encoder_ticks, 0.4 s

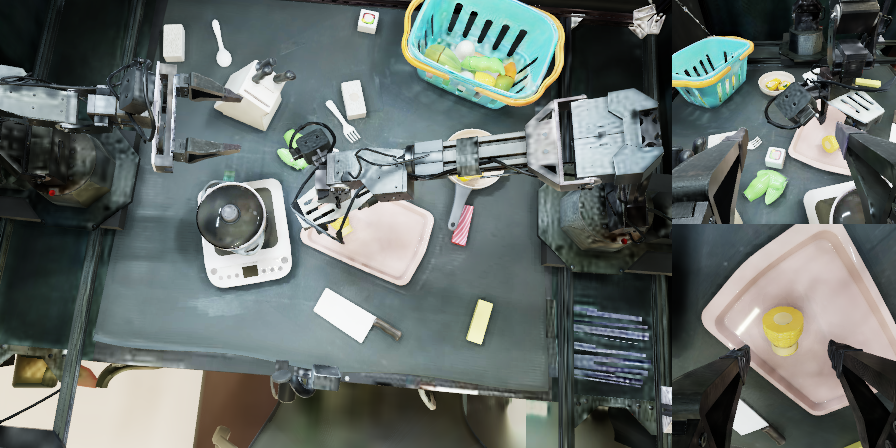R joints 3 26 -3 1 67 61, -41 -15 62, -2 -2 -100, 55 -84 1, 60. L joints 8 -46 70 6 -13 -3, 43 154 237, 9 -97 -21, -100 -9 -1, 71. Camera -247 -15 953, 21 1 -98, 9 -100 1
2085,2341,2018,2062,2808,2739,60,2135,1529,2840,2115,1895,2009,71

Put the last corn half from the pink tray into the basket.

2100,2344,2033,2047,2769,2719,60,2135,1529,2840,2115,1895,2009,71
